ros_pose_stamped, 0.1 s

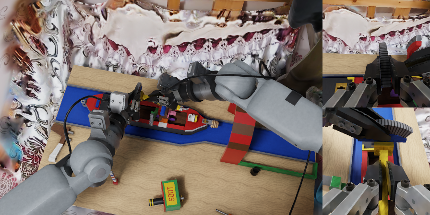R 580 108 275, 15 71 -68, 98 -22 0, 10. L 585 142 298, 82 -28 -50, -21 -96 20, 12. Camera 106 59 1290, 40 1 -92, 3 -100 0
right_pose: {position: {x: 0.5801, y: 0.1081, z: 0.2746}, orientation: {x: -0.716, y: -0.574, z: -0.309, w: 0.250}}
right_gripper: {position: 0.0097}
left_pose: {position: {x: 0.5854, y: 0.1423, z: 0.2978}, orientation: {x: 0.865, y: -0.041, z: 0.480, w: 0.140}}
left_gripper: {position: 0.0119}

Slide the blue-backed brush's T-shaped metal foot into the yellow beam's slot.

right_pose: {position: {x: 0.5784, y: 0.1091, z: 0.2744}, orientation: {x: -0.715, y: -0.575, z: -0.308, w: 0.251}}
right_gripper: {position: 0.0000}
left_pose: {position: {x: 0.5877, y: 0.1431, z: 0.2980}, orientation: {x: 0.864, y: -0.040, z: 0.482, w: 0.139}}
left_gripper: {position: 0.0000}
